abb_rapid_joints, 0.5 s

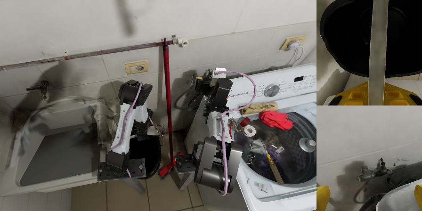R joints -21 59 23 15 -12 -1, 327 -267 173, 93 -14 -34, -17 -98 -5, 93. L joints -24 143 40 17 -6 62, 236 91 -208, 11 7 -99, -99 -7 -11, 5. Camera -181 6 864, 50 -2 -87, -9 -100 -2
T_ROB_R: MoveAbsJ [-21.4,58.6,23.2,15.2,-11.5,-1.2], vmax, fine, tool0;
T_ROB_R: g_MoveTo 93.3;
T_ROB_L: MoveAbsJ [-24.1,143.1,40.0,17.1,-6.2,61.7], vmax, fine, tool0;
T_ROB_L: g_MoveTo 5.0;

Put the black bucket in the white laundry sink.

T_ROB_R: MoveAbsJ [-28.8,56.3,30.2,6.1,-7.7,1.2], vmax, fine, tool0;
T_ROB_R: g_MoveTo 94.4;
T_ROB_L: MoveAbsJ [-25.1,120.3,35.1,-3.4,-5.9,62.6], vmax, fine, tool0;
T_ROB_L: g_MoveTo 0.0;
